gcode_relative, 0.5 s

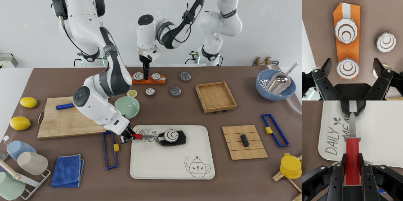R 660 -109 85, -2 43 -90, 100 6 1, 24. L 264 -38 71, -1 -1 -100, 100 -5 -1, 88. Camera 1044 -44 891, -58 3 -81, 3 100 1

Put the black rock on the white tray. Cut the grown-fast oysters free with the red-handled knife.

T1 G91 G1 X0.0 Y0.0 Z0.0 A0.0 B0.0 C0.0 S0.0
T2 G91 G1 X-3.8 Y-1.7 Z-0.3
